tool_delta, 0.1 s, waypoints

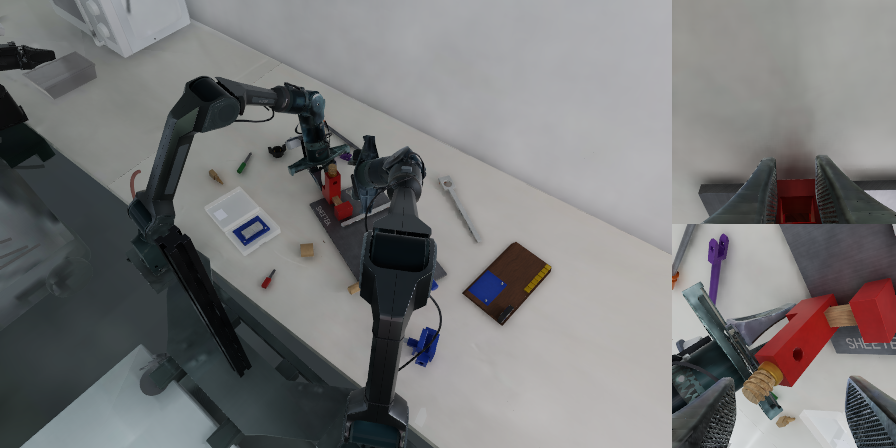R 40 759 676, -38 74 56, -5 58 -81, 59. L -32 881 767, 16 94 -30, 87 1 48, 22. Camera 907, 0 81 58, 100 0 0

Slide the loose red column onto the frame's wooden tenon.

R500500500501500500501 L489500502499500500499
